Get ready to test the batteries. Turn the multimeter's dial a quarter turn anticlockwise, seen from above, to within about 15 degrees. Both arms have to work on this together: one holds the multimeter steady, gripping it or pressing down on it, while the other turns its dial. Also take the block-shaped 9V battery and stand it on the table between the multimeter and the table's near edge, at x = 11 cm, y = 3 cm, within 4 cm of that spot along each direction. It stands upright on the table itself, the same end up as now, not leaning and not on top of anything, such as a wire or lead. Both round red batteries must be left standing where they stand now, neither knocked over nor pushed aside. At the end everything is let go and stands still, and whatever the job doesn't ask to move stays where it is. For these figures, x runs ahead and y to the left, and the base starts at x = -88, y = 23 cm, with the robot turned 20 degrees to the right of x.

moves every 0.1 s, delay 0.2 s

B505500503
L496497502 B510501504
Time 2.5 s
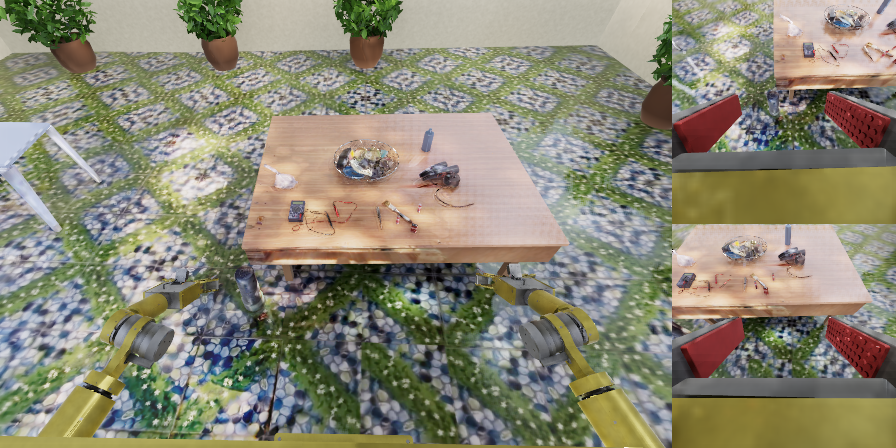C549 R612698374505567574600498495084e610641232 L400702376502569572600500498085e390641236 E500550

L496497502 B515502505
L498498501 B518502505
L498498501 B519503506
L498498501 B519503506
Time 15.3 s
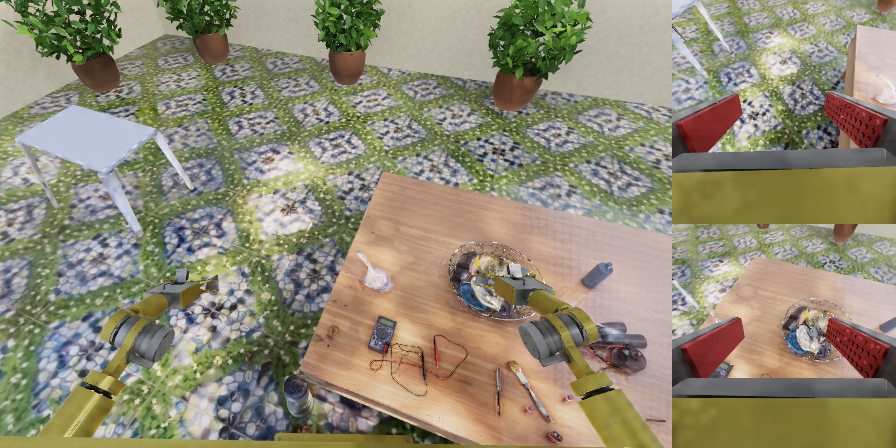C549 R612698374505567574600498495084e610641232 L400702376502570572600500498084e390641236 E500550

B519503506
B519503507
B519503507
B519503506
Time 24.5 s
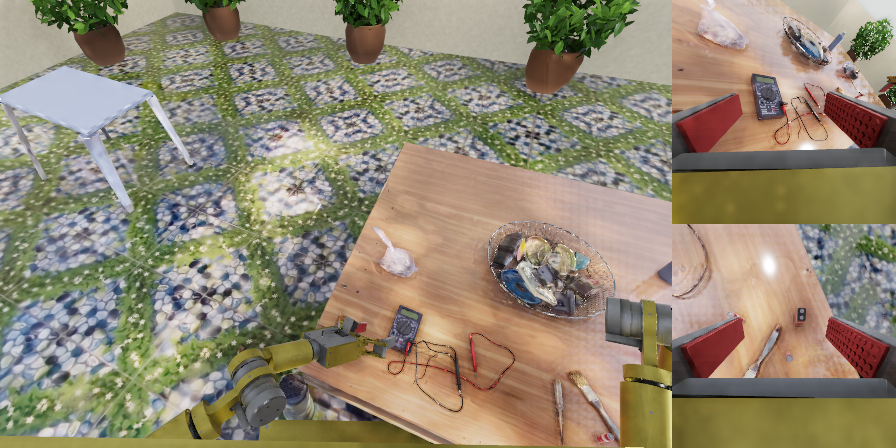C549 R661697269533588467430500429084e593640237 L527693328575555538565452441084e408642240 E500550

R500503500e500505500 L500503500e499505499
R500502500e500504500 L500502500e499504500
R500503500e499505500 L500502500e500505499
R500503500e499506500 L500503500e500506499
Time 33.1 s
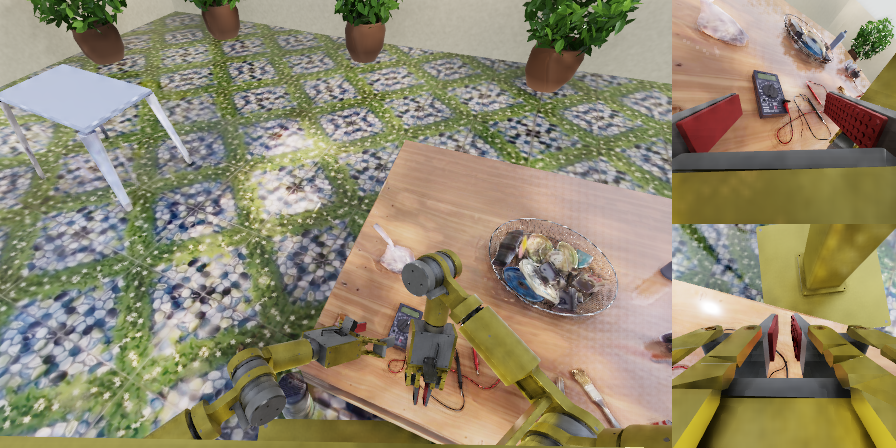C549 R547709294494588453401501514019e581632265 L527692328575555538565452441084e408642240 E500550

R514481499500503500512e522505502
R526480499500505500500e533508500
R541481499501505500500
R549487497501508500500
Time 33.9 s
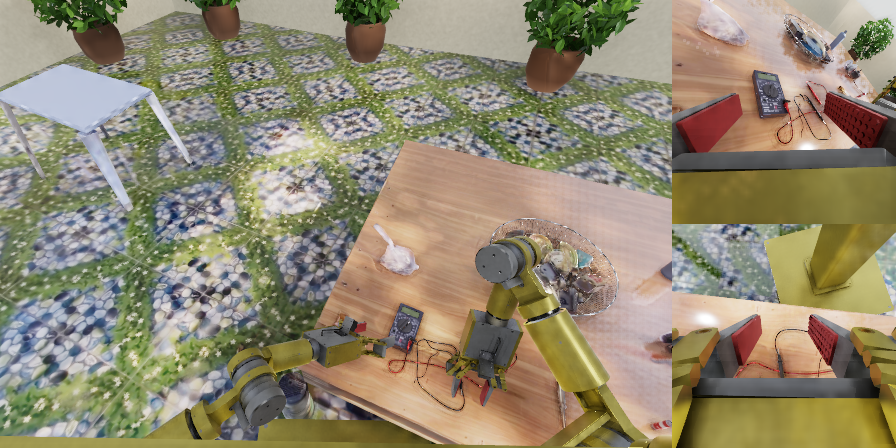C549 R574696292486588455405500530053e599636260 L527692328575555538565452441084e408642240 E500550

R561496494501511500500
R562497490501511499500
R560497486501510499500
R560498483501510499500
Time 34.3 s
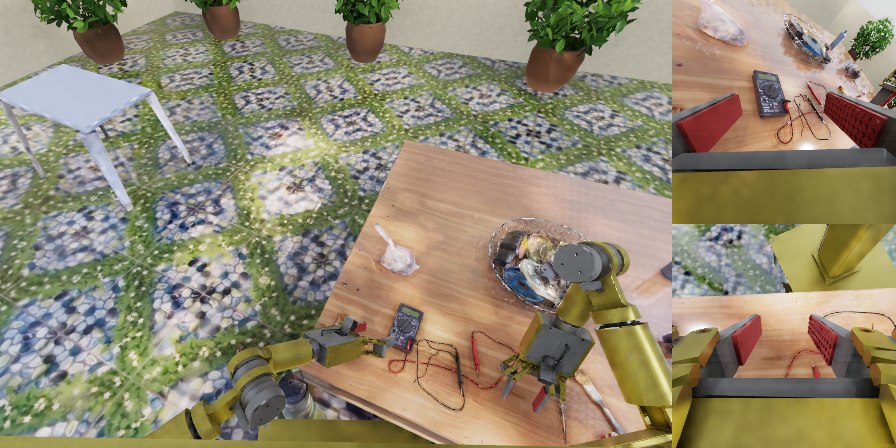C549 R600694288479589459411500545053e614637253 L527692328575555538565452441084e408642240 E500550

R560499480501510499500e523497480
R558499478501510498500e520496479
R557499477501511498500
R558499476501510499500
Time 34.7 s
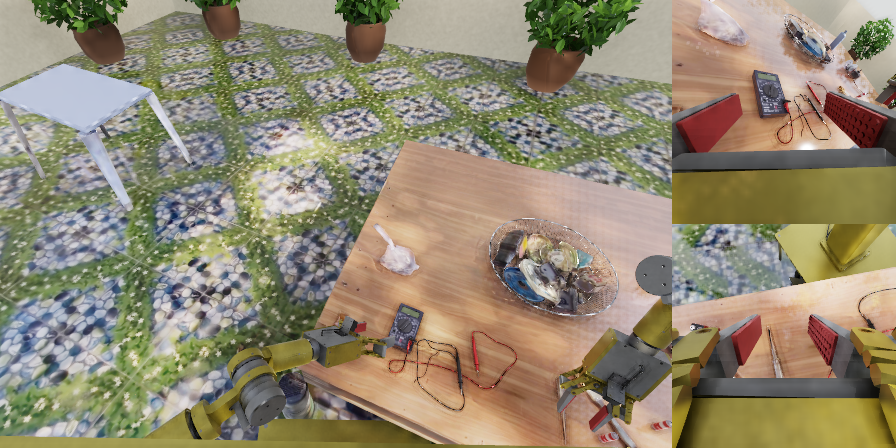C549 R626693280474590464418500558053e626636244 L527692328575555538565452441084e408642240 E500550

R559499476501510498500
R550504478501509498500
R542508478501508499500
R530511481501506499500e506497489
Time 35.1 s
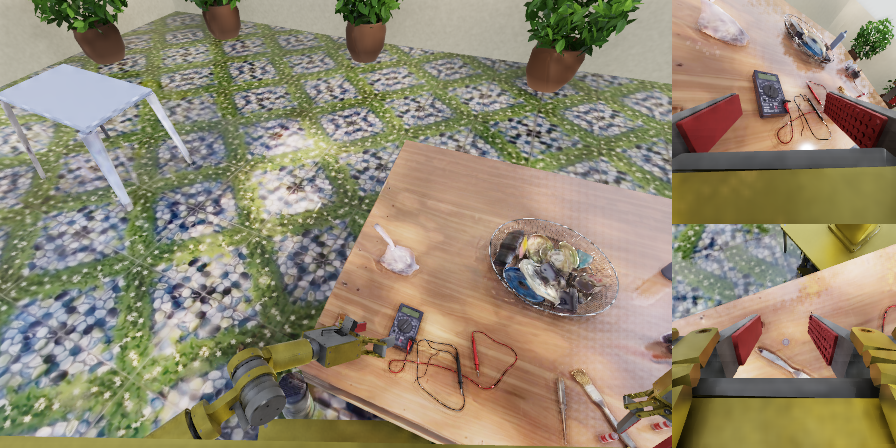C549 R650693270471591470428500569053e637632235 L527692328575555538565452441084e408642240 E500550

R520512485500504499500e501500493
R508512491
R501510494
R499506497
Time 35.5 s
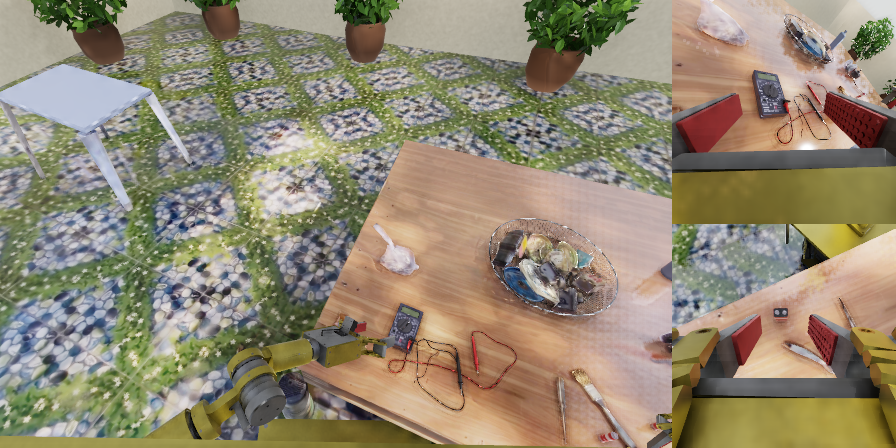C549 R661697262470591473433500574053e640631230 L527692328575555538565452441084e408642240 E500550

R500502499
hold
hold
hold
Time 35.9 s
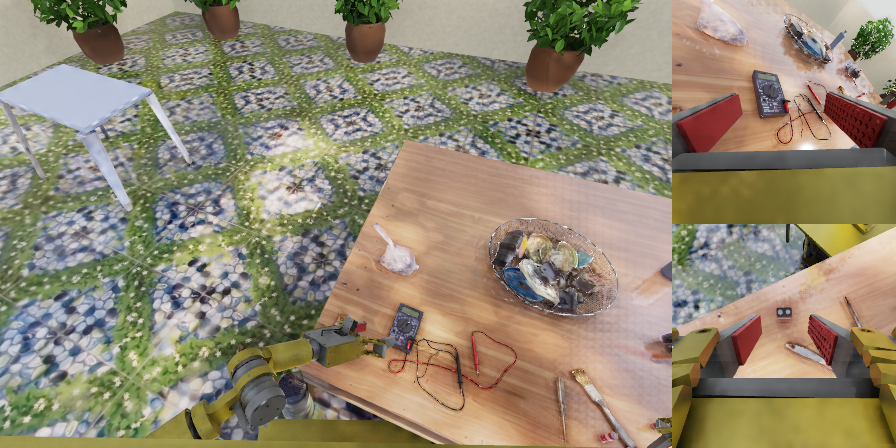C549 R661699261470591473433500574053e640631229 L527692328575555538565452441084e408642240 E500550

R499504499
R498508497
R495515494
R493522493500498500500
R492524492
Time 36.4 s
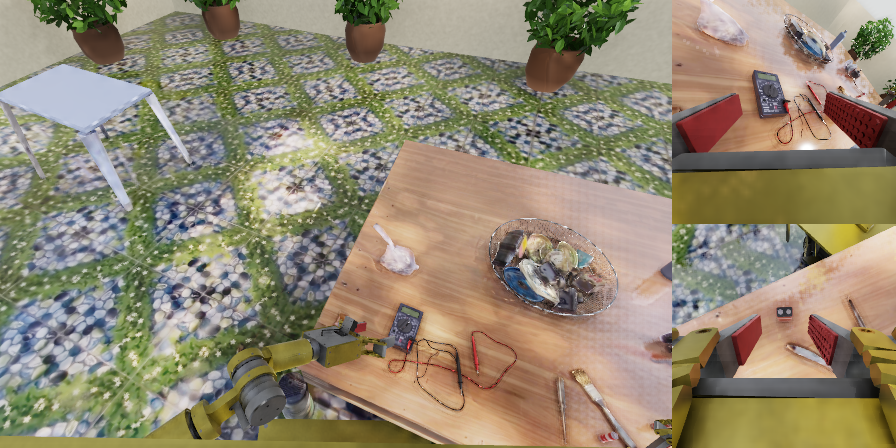C549 R661702261470592473433500574053e639631228 L527692328575555538565452441084e408642240 E500550

R492523491
R493519492
R494516494
R496511496
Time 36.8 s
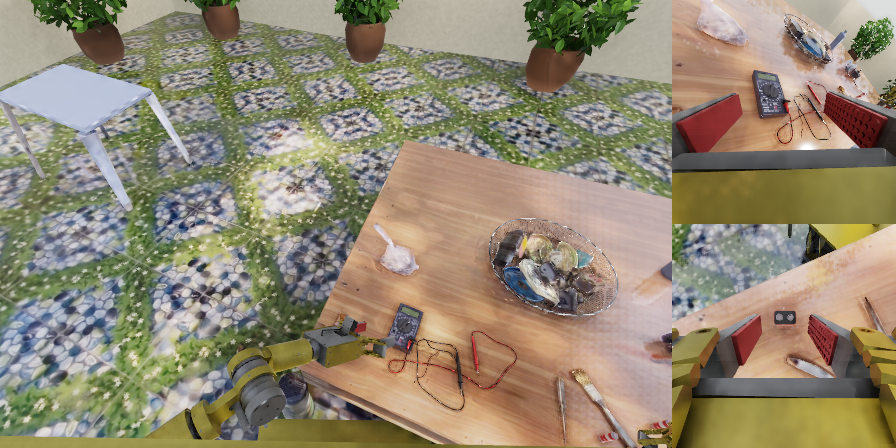C549 R658711258471592473432500573053e635633225 L527692328575555538565452441084e408642240 E500550

R498507497
R499504499
hold
hold
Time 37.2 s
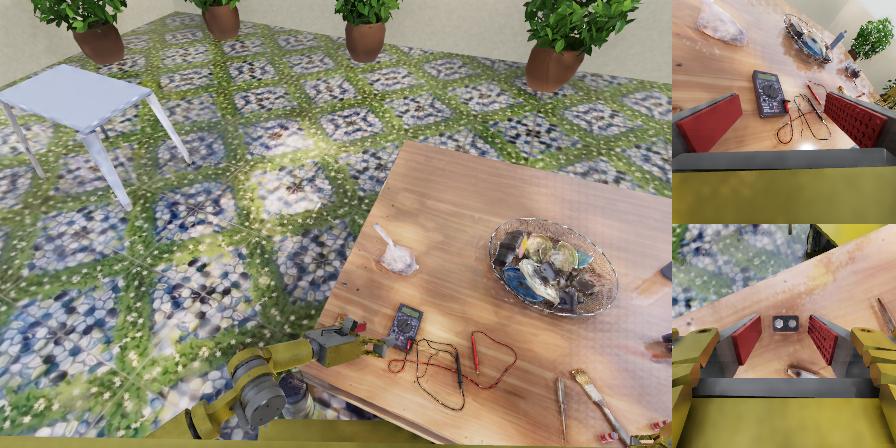C549 R656716256471592473432500573053e634633223 L527692328575555538565452441084e408642240 E500550

hold
R500501500500500500477
R500502499500500500477
R499502499500500500483
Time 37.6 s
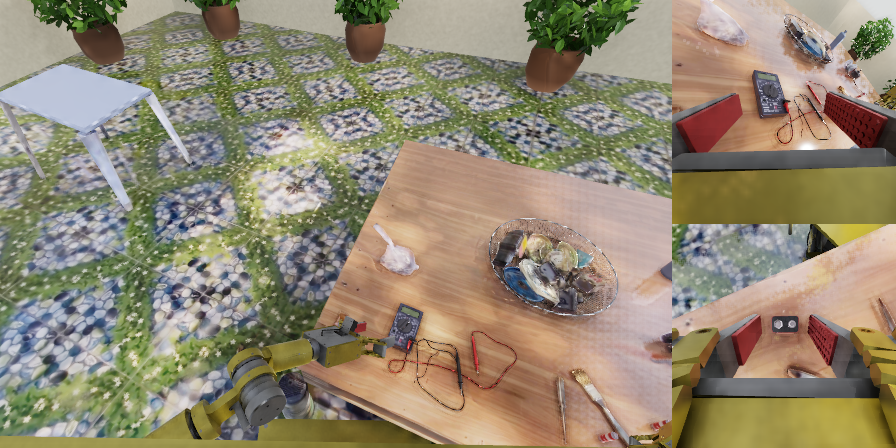C549 R656716256471592472432500573050e634633223 L527692328575555538565452441084e408642240 E500550

R499503500
R499503500
hold
hold
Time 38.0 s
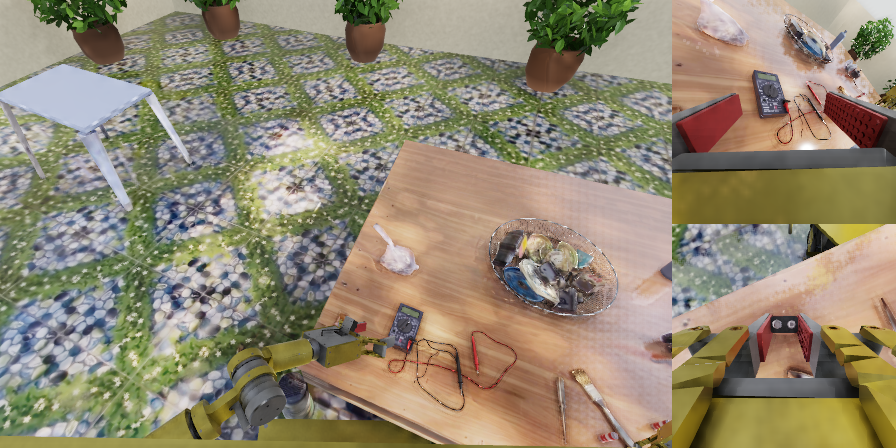C549 R656717256471592472432500573027e634633223 L527692328575555538565452441084e408642240 E500550

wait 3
R500501500500500500495
R500500500500500500495
hold
hold
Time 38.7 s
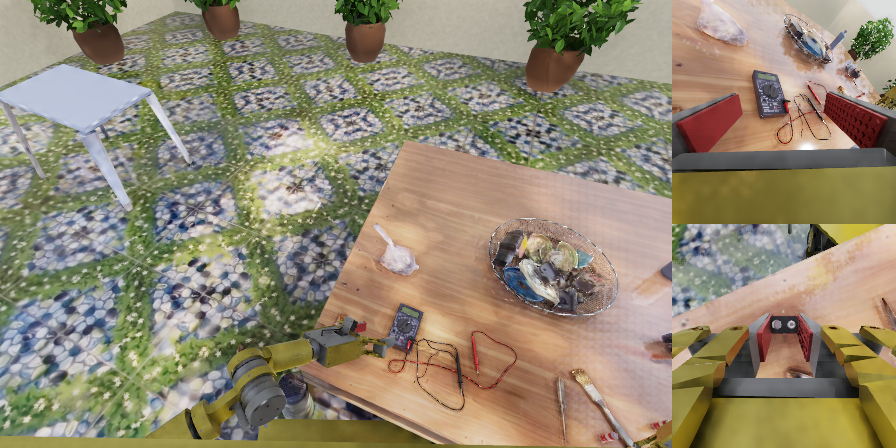C549 R656717256471592473432500573026e633633223 L527692328575555538565452441084e408642240 E500550

hold
hold
R500501500500500500507
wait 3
R500498500
R500496500
R500493500
R500490500
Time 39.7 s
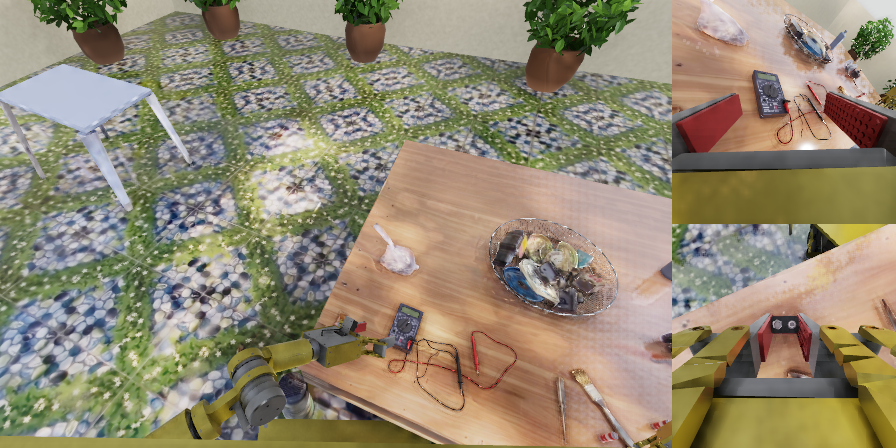C549 R656717256471591472432500573026e633633223 L527692328575555538565452441084e408642240 E500550

R500492500
R500495501
hold
hold
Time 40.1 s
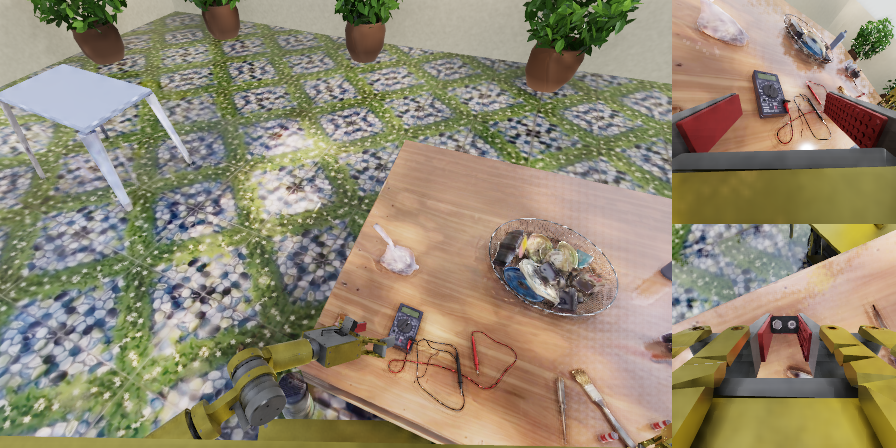C549 R655713256471591472431500573026e633633223 L527692328575555538565452441084e408642240 E500550

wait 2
R497501501
R494500501
R487500503500499500500
R481500505500498500500
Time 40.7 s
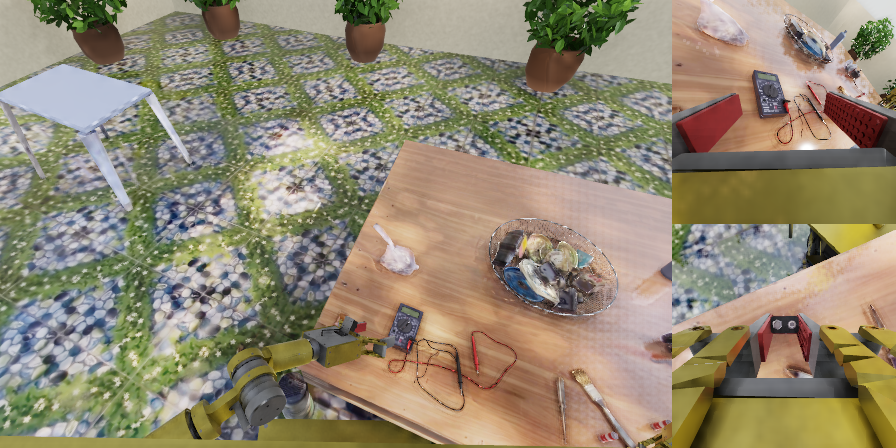C549 R655713256471591472432500573026e633634223 L527692328575555538565452441084e408642240 E500550

R475500506500497500500
R470500508500497500500
R464501509500497501500
R460501511500496501500
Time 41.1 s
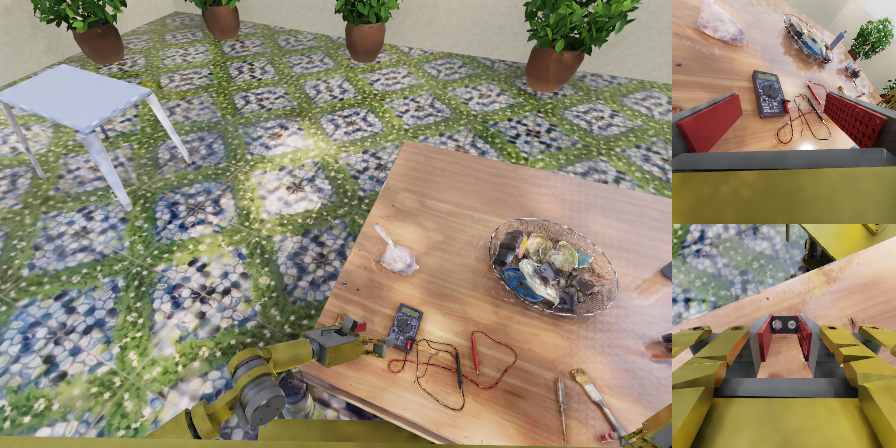C549 R646712259472592471429501571026e627636223 L527692328575555538565452441084e408642240 E500550

R460500512500496500500e470509507
R460500512501497500500e468508509
R459501514501497501500
R459501514500497501500
